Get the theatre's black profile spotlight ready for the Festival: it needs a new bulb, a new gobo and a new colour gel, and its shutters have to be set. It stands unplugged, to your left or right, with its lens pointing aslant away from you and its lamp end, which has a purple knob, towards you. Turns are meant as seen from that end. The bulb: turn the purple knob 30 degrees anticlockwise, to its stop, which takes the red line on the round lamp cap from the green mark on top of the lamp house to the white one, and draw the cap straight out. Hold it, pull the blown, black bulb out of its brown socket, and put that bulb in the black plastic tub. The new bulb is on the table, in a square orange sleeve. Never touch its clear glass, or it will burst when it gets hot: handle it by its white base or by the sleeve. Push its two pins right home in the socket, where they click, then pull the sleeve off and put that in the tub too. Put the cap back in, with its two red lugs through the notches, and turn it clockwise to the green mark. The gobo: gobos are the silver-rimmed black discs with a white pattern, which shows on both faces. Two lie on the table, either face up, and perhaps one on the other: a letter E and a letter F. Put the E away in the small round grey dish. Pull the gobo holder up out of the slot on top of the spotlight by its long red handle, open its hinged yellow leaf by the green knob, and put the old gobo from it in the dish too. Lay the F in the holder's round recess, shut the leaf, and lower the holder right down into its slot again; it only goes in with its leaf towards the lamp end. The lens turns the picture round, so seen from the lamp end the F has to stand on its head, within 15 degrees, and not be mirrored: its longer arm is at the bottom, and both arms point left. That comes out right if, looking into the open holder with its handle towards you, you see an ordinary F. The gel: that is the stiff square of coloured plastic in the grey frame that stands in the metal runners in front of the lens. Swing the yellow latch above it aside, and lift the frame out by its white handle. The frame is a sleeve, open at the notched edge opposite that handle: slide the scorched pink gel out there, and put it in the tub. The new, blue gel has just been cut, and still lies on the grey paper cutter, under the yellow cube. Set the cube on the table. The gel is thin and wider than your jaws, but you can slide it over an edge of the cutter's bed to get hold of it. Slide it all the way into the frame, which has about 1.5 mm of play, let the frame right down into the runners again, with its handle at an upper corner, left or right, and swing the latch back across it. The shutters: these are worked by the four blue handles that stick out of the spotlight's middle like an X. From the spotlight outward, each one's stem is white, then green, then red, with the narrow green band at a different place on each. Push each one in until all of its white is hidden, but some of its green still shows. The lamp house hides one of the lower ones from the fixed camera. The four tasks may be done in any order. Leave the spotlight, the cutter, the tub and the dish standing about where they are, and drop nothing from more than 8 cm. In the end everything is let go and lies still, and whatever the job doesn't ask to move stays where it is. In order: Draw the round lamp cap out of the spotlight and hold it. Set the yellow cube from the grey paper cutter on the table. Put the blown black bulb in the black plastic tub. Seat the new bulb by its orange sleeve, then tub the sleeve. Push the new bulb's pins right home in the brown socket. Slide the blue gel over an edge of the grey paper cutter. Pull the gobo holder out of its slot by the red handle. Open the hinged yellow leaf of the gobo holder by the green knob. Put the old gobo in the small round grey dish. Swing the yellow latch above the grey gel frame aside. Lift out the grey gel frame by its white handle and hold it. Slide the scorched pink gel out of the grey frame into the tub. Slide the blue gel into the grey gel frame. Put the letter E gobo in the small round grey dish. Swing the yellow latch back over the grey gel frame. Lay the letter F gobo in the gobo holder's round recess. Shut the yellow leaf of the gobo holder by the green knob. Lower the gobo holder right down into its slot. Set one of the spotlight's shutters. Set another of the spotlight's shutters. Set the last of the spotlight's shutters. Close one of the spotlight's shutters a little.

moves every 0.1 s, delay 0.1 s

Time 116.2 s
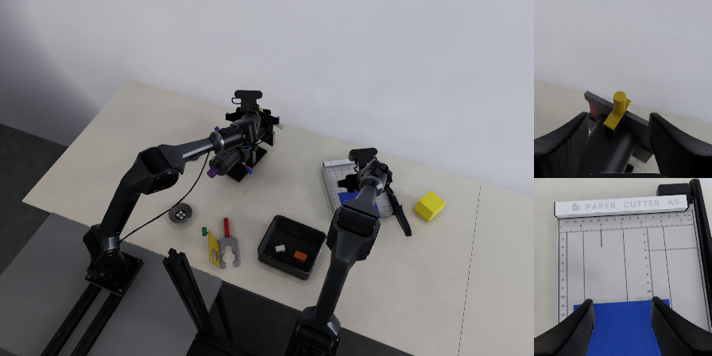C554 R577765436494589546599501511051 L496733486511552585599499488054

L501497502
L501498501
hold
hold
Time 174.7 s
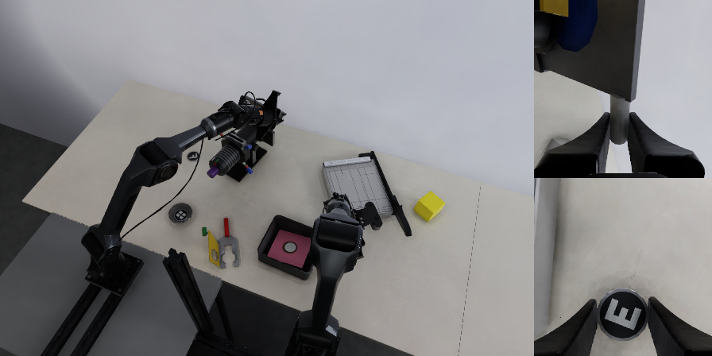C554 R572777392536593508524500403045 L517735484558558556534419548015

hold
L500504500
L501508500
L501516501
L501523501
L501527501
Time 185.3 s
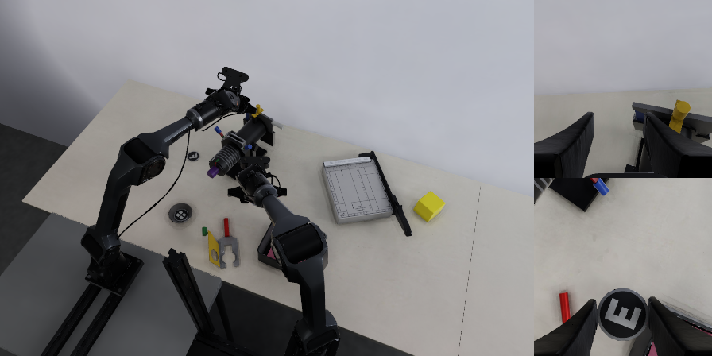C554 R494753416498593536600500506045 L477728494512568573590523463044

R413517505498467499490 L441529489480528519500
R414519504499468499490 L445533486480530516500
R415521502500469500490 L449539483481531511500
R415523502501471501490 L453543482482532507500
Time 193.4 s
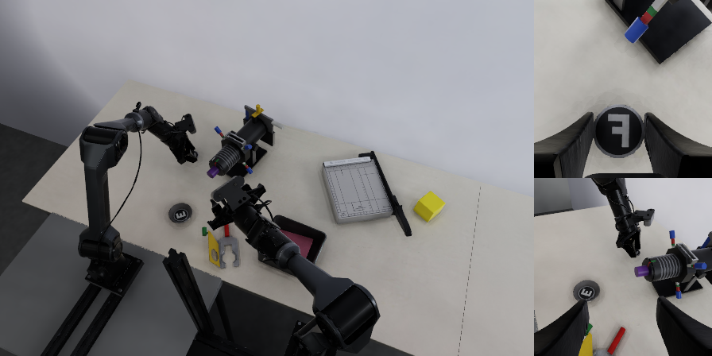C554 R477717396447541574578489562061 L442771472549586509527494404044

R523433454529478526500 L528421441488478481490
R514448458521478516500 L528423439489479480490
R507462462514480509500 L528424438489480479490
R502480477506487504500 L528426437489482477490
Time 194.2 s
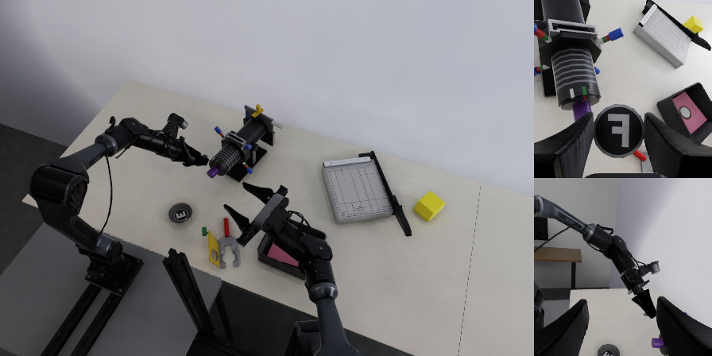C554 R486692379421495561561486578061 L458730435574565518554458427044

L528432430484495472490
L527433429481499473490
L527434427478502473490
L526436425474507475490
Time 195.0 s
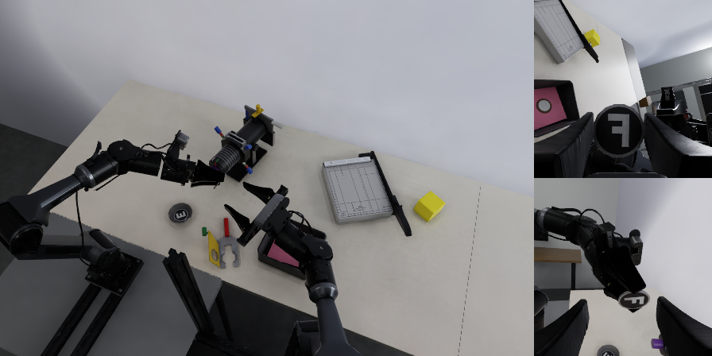C554 R486692379421495561561486578061 L477698394596529495525411462044

L501474479494504492490
L497480488499502494490
L496481491500502495490
L495482491500502495490
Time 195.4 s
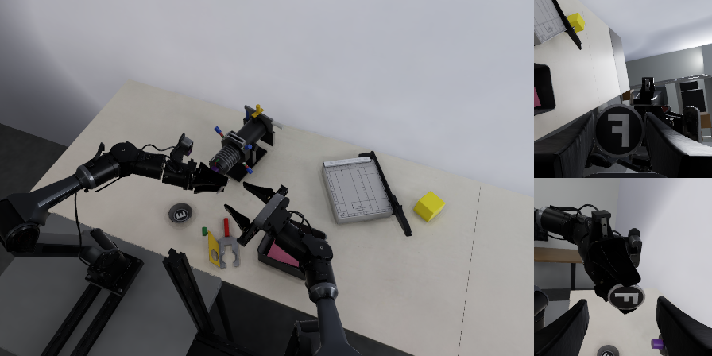C554 R486692379421494561561486578061 L479694389596525489520407470044

L495482491501502495490
L496485493501501496490
L497491495
L499496498
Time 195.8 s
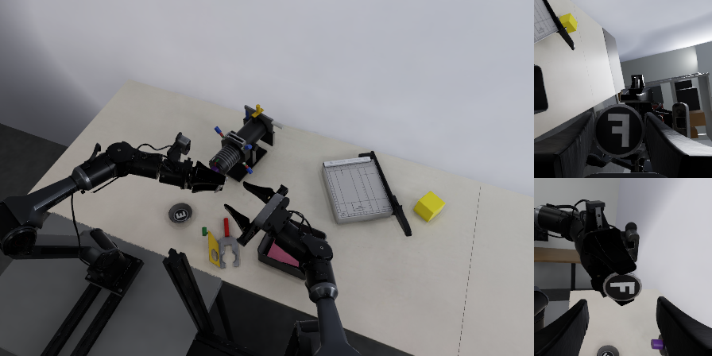C554 R486692379421494561561486578061 L478691387597521488517406469044

hold
hold
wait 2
R496499502
R492499505
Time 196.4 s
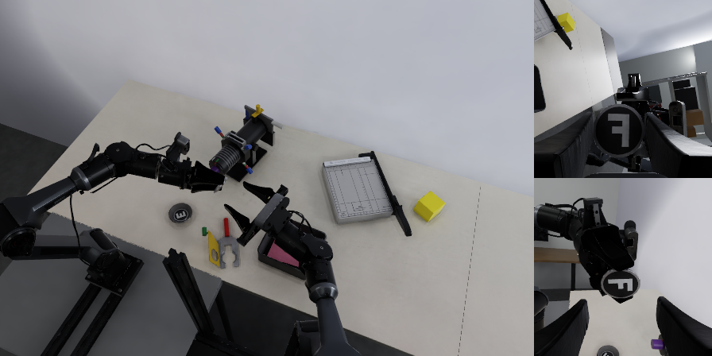C554 R486691379421494561561486578061 L478690386597520488516406469044

R485498510501501499500
R481500515
R482502517500502498500
R484503516500502498500
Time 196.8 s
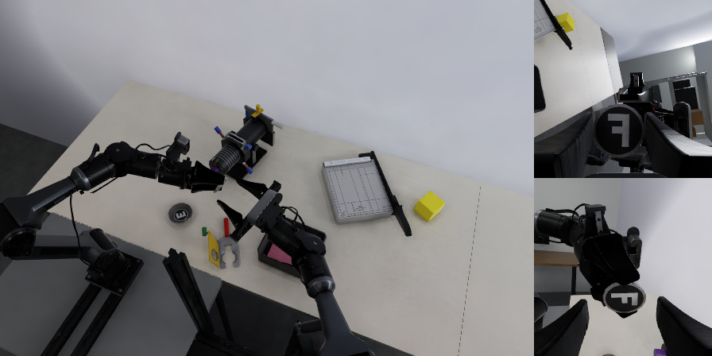C554 R481689381421492560561486578061 L478690386597520488516406469044

R489503512
R492503508
R496503505
R497503502
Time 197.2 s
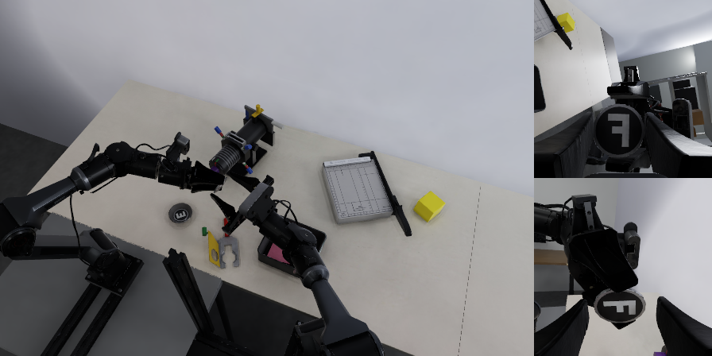C554 R478690386421494561562486577061 L478690386597520488516406469044

R498504501
R498504501
R498504501
R498504501
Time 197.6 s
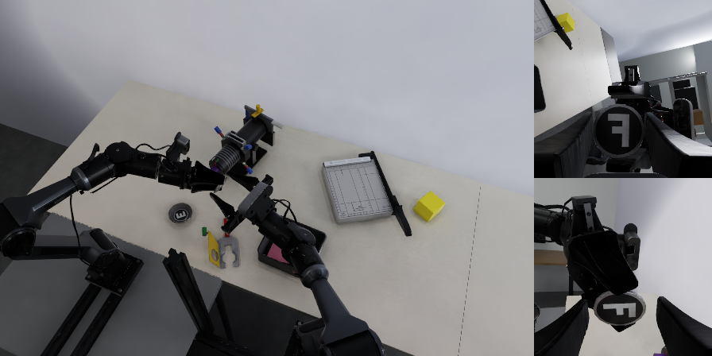C554 R478690386421494562562486577061 L478690386597520488516406469044

R499503501
hold
hold
hold
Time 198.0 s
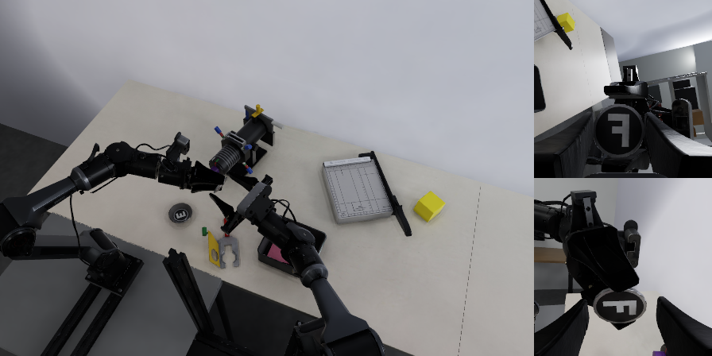C554 R477691386422495562562486577061 L478690386597520488516406469044

hold
R499500499500500500460
R499501498500500500460
R499501499500500500460
R500501499500501500460
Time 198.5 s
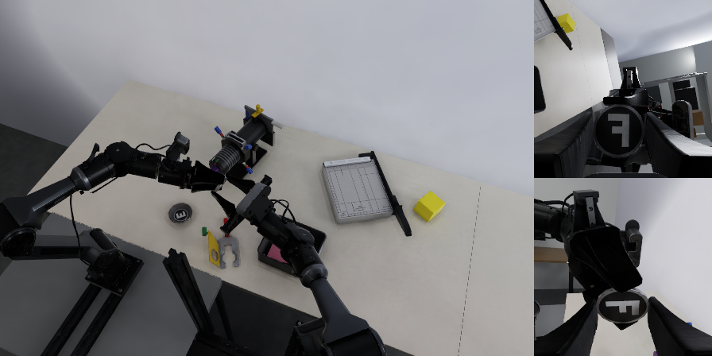C554 R477691386421495562562485577045 L478690387597520488516406469044

R500501499500501500460
R500501499500500500460
hold
hold
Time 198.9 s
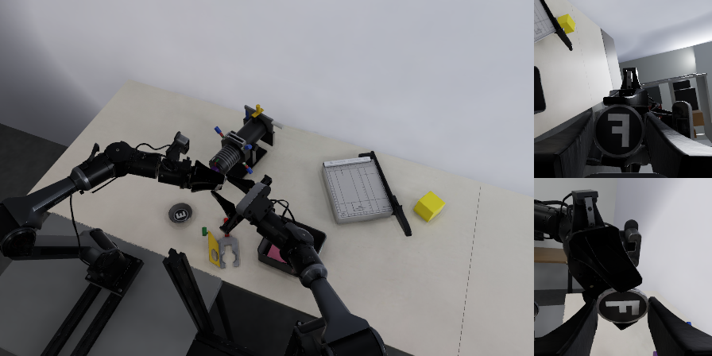C554 R477691386422495562562486577045 L478690387597520489516406469044

L500500499500501500519
L500500499500501500519
L500500499500500500516
hold
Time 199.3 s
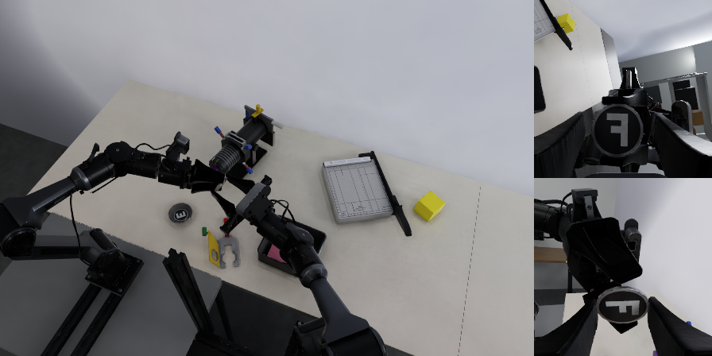C554 R477691386422495562562486577045 L478690387597520488516406469061

hold
hold
hold
hold
hold
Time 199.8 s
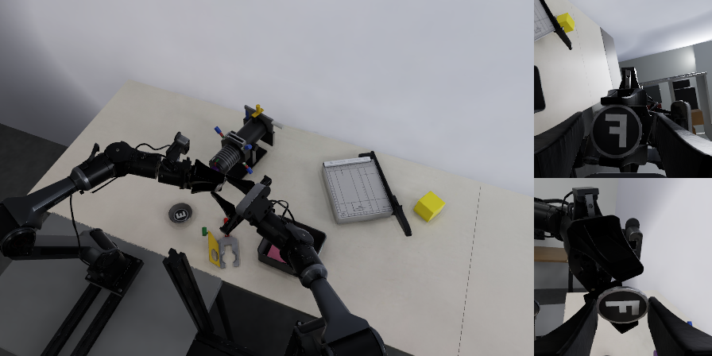C554 R477692386422495562562485577045 L478690386597520488516406469062

L497500500
L494499501
L482498502
L472498504499500502500
R502501499 L464518507496496512500
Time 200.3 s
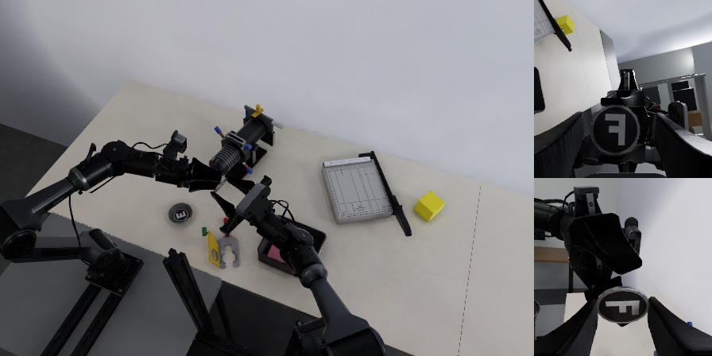C554 R477691386421495562562485577045 L475688388597519489515406469062

R504502497498501501490 L460539510493491522500
R504515497487504505490 L460563515488486533500
R504528499477507510490 L460578518485483539500
R503545502463512514490 L460586521484482543500
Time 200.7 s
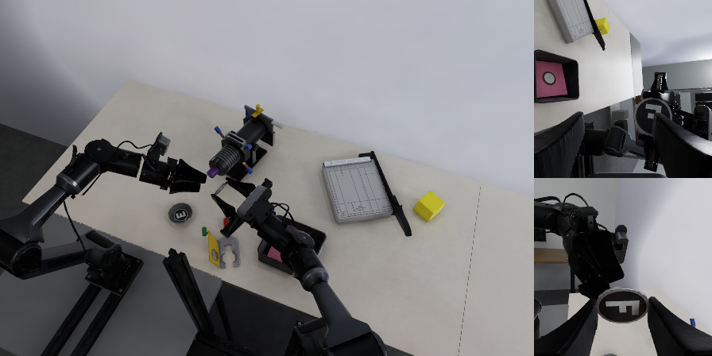C554 R477693384422496563563492578045 L464699391591541496539410478062

R502554504455515516490 L459588522484482545500
R502558505450517515490 L459587524487483547500
R501559504449518514490 L459588525488484548500
R500565503444522513490 L458586526493487550500
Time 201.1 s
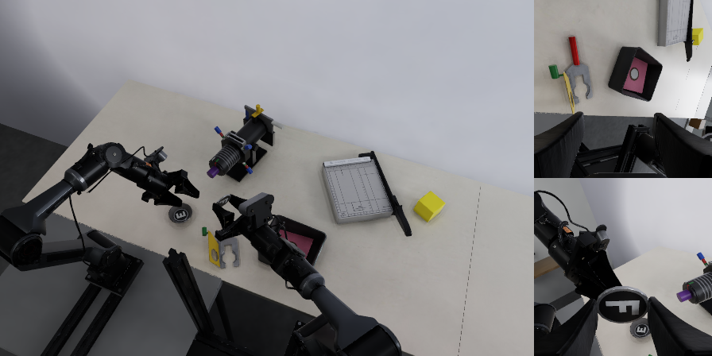C554 R477709384431515571571536561045 L452726397562579500579438502062

R498570502439526512490 L457585526497489551500
R497560501447525509490 L463571522500493544500
R497550499456524506490 L470555519502496535500
R498546499461526503490 L481532512502498521500
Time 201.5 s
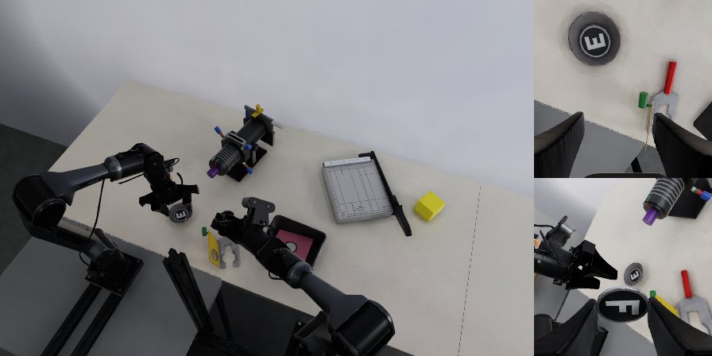C554 R477729384445551567573568507045 L440751404514599498598487514062

R499547500460528501490 L489516507502500511500
R500549500457530501490 L494506503502500504500
R500549497455531501490 L496504502
R499548495455532502490 L496504502
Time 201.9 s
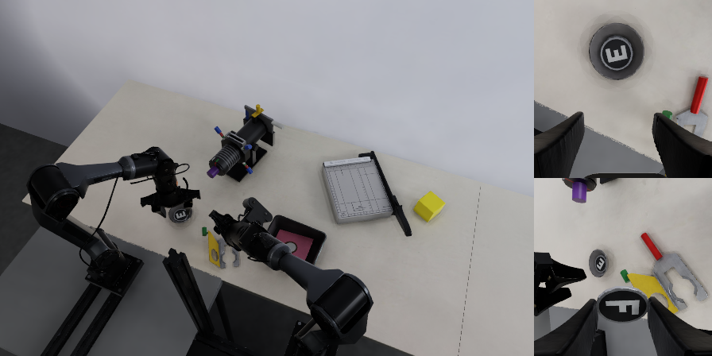C554 R476743384462576553565562456045 L438757405502600499599498515062

R500546495455533502490 L495504502
R500544495454532503490 L496503501
R499543494454532504490 L497502500
R498541494460527504490 L498501500
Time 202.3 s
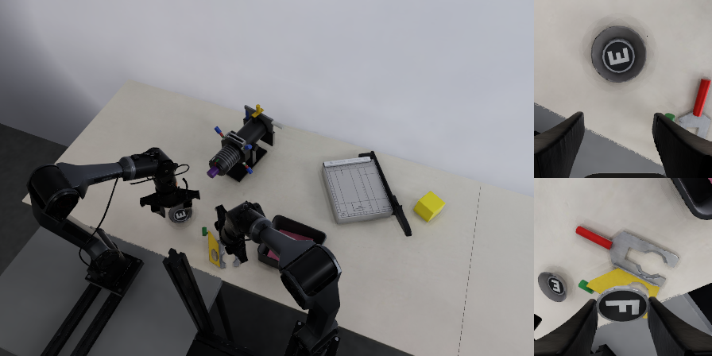C554 R475758383474594522539532414045 L437757406501600500599499514062

R498540494466523503490
R499540495479514502490
R500540496488507501490
R500534497494503501490
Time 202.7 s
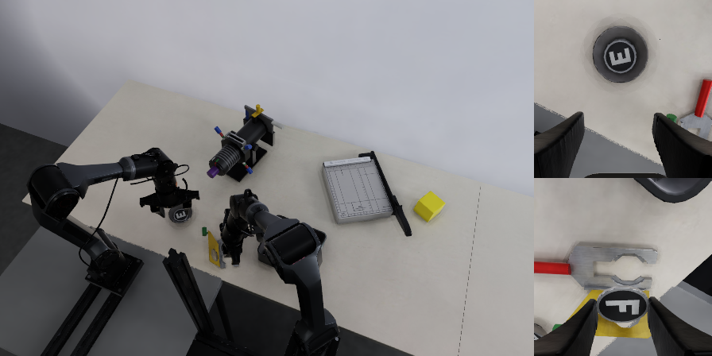C554 R475771382473596498517503401045 L436757406500600500599500514062

R501530498
R501522498
R502516498
R502510498
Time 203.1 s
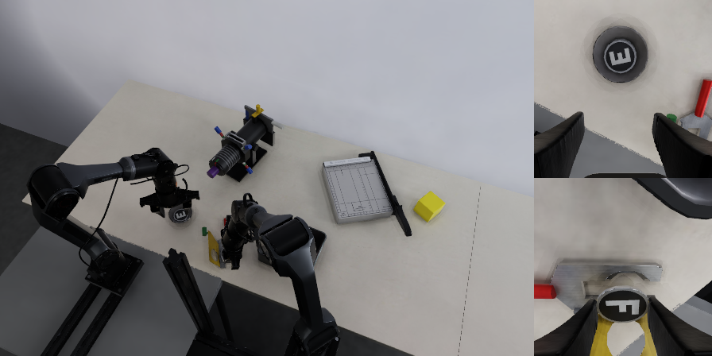C554 R474779382473596497515501401045 L436757406500600500599500514062

R502506497
R502505496
R503505496
R503505496
R503504496
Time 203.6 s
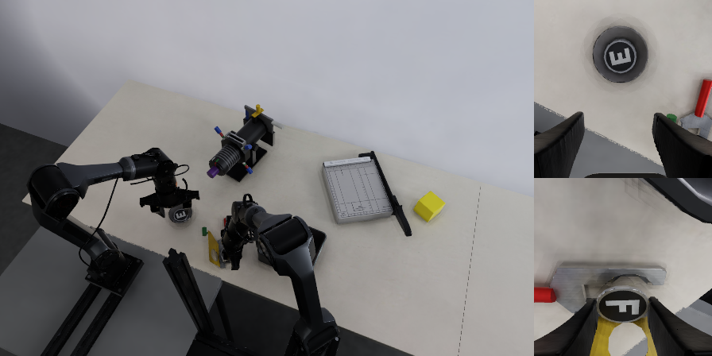C554 R474780383472596497515501401045 L436757406500600500599500514062

R502503497
R501502498
R501501498
R501501498
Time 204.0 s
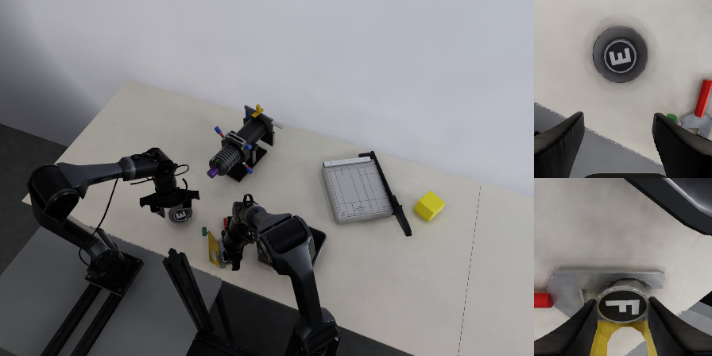C554 R474781382472596496515500401045 L436757406500600500599500514062

hold
hold
hold
hold
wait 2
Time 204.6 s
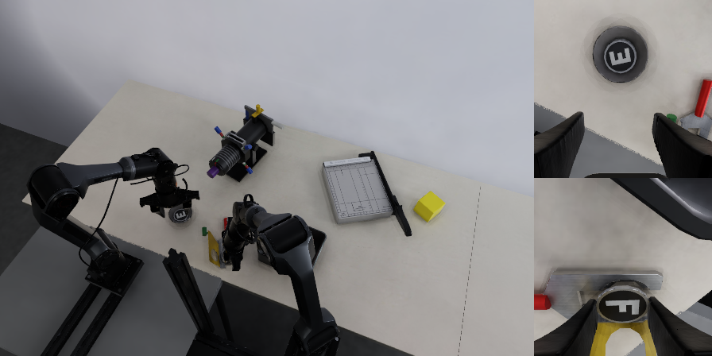C554 R475781382473596495515499401045 L436757406500600500599500514062

hold
R500501500
R500503499
R500504499
R499505499
R499505500
R499504502
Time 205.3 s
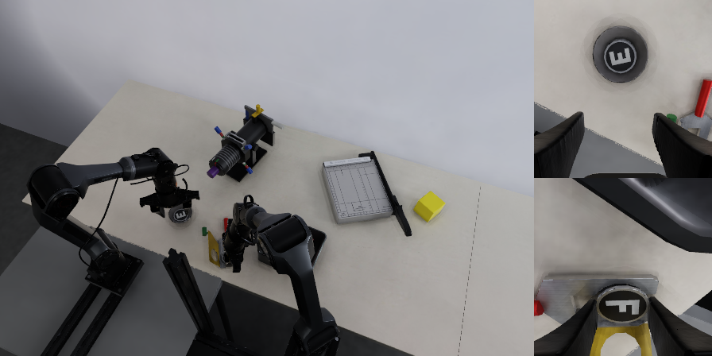C554 R475782381473596494515498401045 L436757406500600500599500514062

R498503502
R498501503
R498501503
R498501502
R498501502
R498501502
R499501502
R499501502
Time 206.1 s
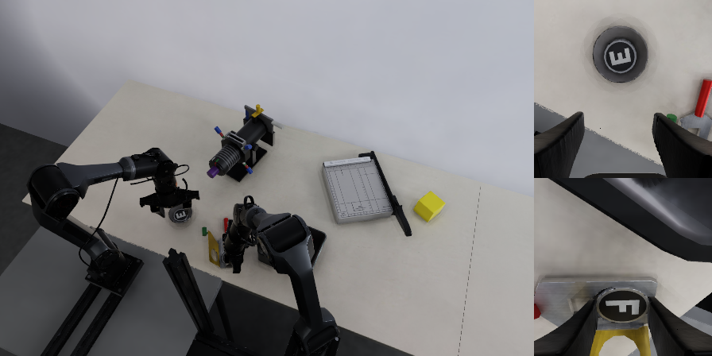C554 R475783381473596494515498401045 L436757406500600500599500514062

hold
hold
hold
hold
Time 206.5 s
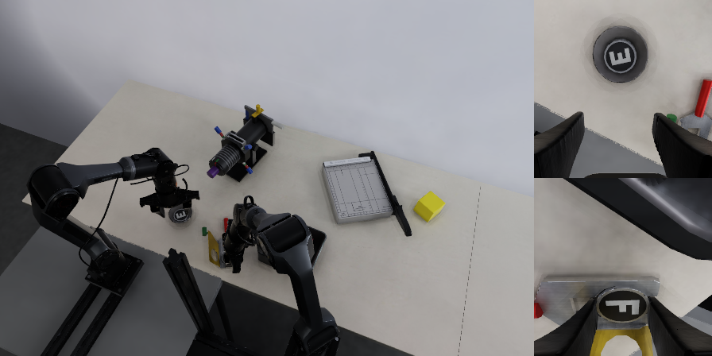C554 R475783381472596495514499401045 L436757406500600500599500514062

hold
R500499498
R500499498
R500499499
R499499500
R498499501
R497499502
R497499502
R498500501
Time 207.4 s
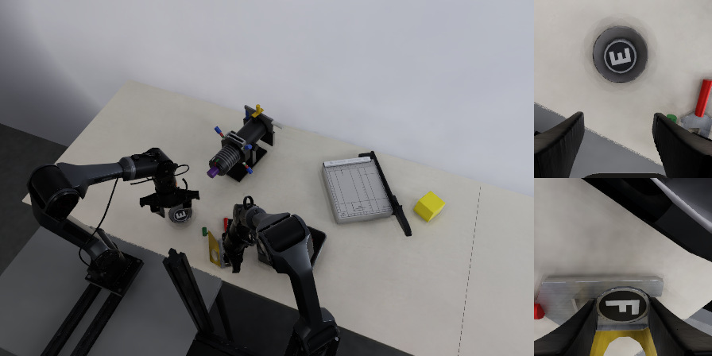C554 R474783382472596495514499401045 L436757406500600500599500514062

R498499501
R498499501
R498500501
hold
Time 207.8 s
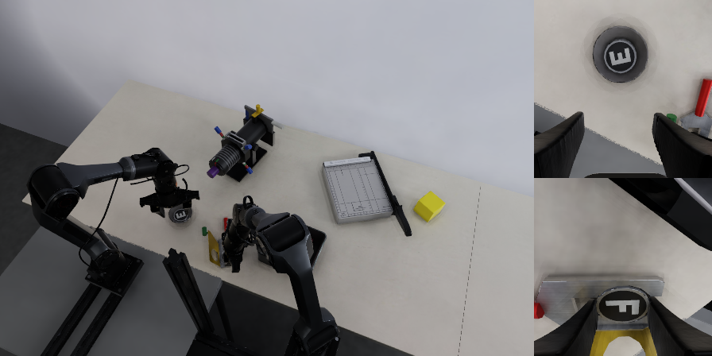C554 R474783382472596495515499401045 L436757406500600500599500514062

hold
hold
hold
R500500500500500500514
R500500500500500500508
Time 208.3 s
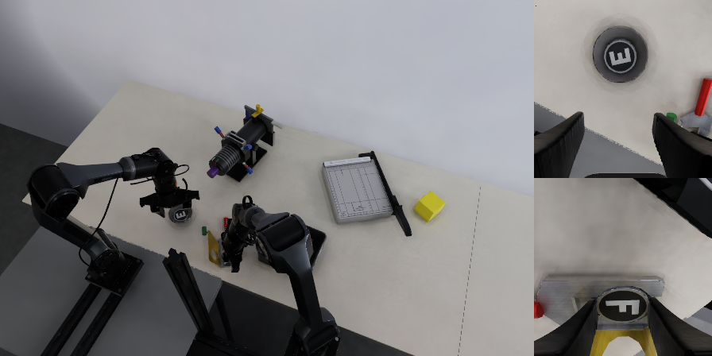C554 R474783382472596495515499401045 L436757406500600500599500514062

R500500500500500500506
hold
hold
hold
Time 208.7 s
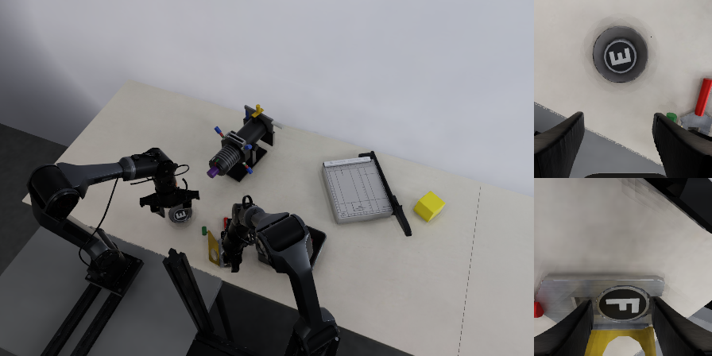C554 R474783382472596495515499401052 L436757406500600500599500514062

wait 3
R501498500
R500496500
R500487500
R500478499
R500463499
R500452500
R500454501
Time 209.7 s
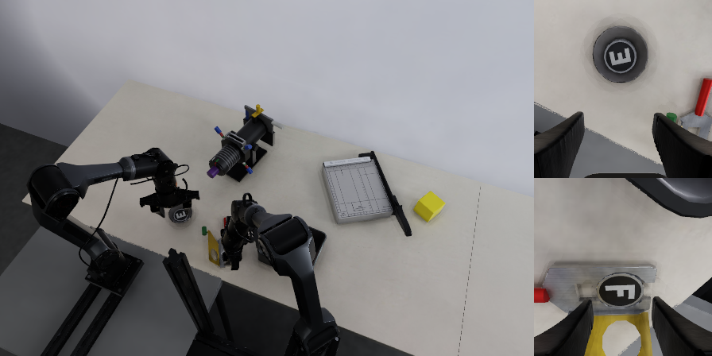C554 R474777382473596495514499401052 L436757406500600500599500514062

R500462500
R500476499
R500487499
R500493500
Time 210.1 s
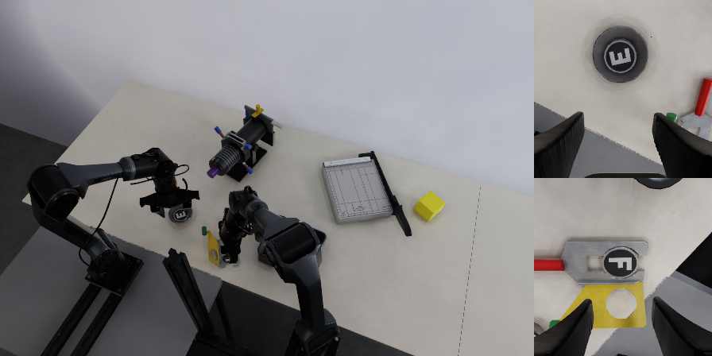C554 R474767382473596494515498401052 L436757406500600500599500514062

R500494501
R500494501
R500494501
R500495501
R500497501
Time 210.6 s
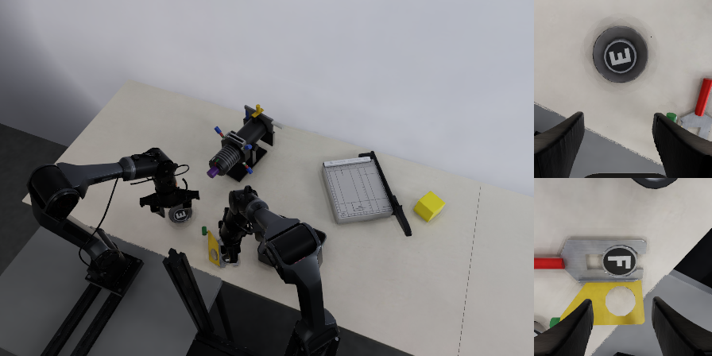C554 R474766381473596495515499401052 L436757406500600500599500514062

hold
hold
hold
R504497506508495499460 L500500500500500500467
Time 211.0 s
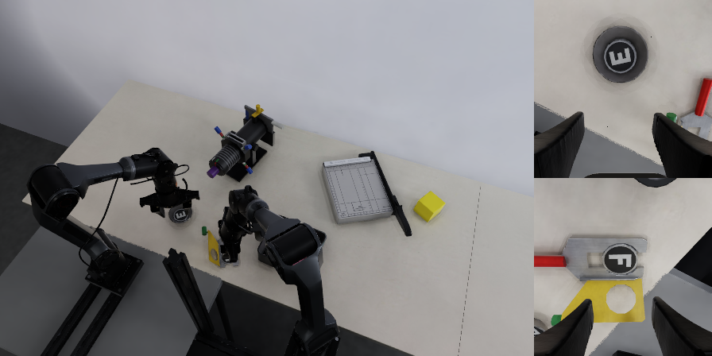C554 R474766382472596495515499401052 L436757406500600500599500514062

R509494512516491498460 L500500500500500500467
R516490523529483495462 L500500500500500500479
R521488531539477494482
R523485536543472491500
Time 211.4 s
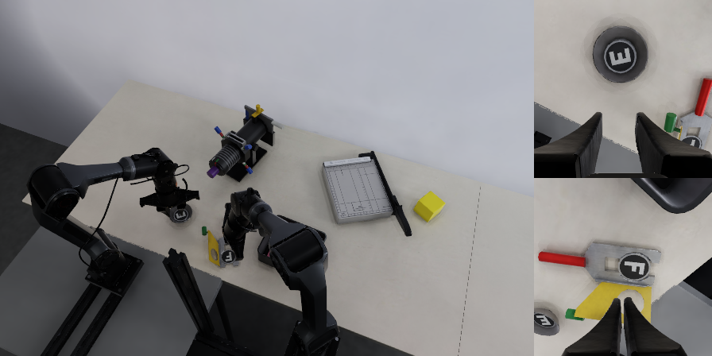C554 R478763386475596510525517405001 L436757406500600500599500514029

R524483539545469490500
R525481541545468487500 L510504498
R525479542544468486500 L520507495499501501500
R531474549548466481500 L539512490500502500500
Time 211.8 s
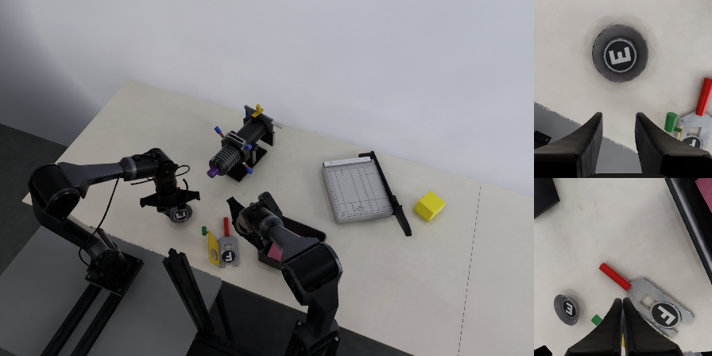C554 R486757397476585546557551435000 L437758405500600499599501514029

R531472550548466479500 L555515488
R522478537537474482500 L543510492
R517481530531480483500 L535507495
R517482528529484484500 L529506496
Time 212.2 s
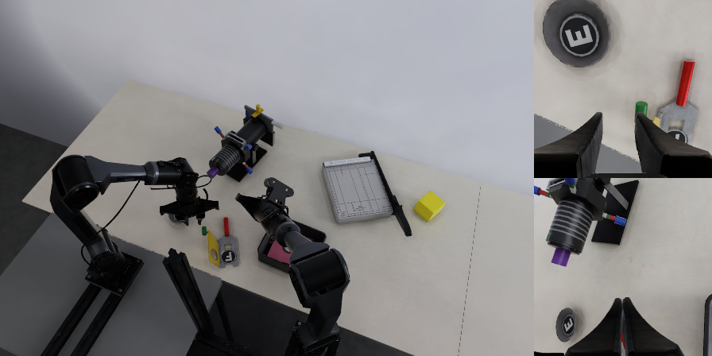C554 R495750412470564571582555484000 L450763401499600499599501511029

R525480536534482480500 L521504497
R529478542538479477500 L513501499
R530475545542476475500 L507499501
R529473545543475475500 L505498502
